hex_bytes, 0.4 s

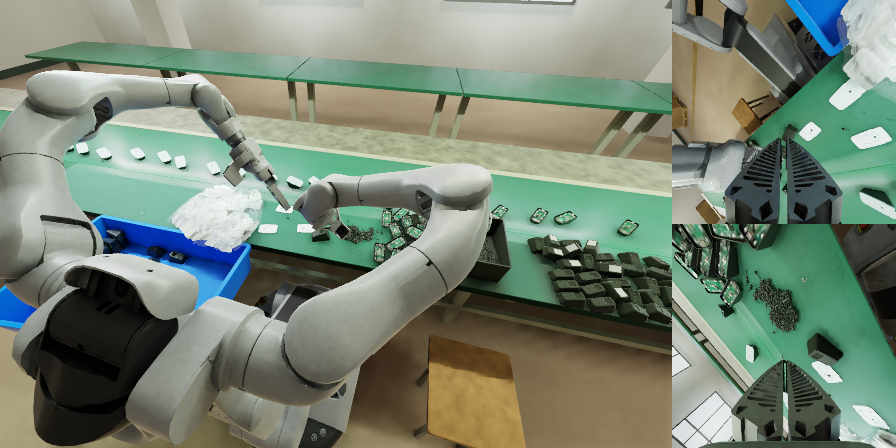R -17 659 691, 9 71 69, -68 55 -48, 3. L -167 589 667, 50 84 -21, -45 46 77, 8. Camera 751, 0 71 70, 100 -1 0

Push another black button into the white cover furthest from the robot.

7538B175481F70156EFEE8897476CB9687917A6EE8
